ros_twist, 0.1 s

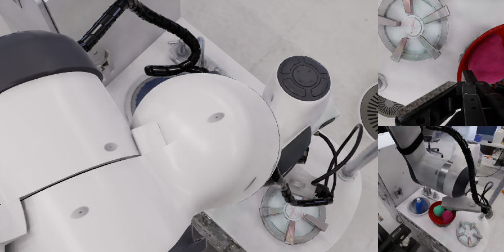R 611 -117 109, -1 -2 -100, -48 88 -2, 0. Camera 322 -206 1036, 23 24 -94, 72 -69 0

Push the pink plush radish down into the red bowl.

twist: {linear: {x: -0.004, y: 0.000, z: -0.024}, angular: {x: 0.03, y: -0.03, z: 0.02}}
gripper: {position: 0.000}
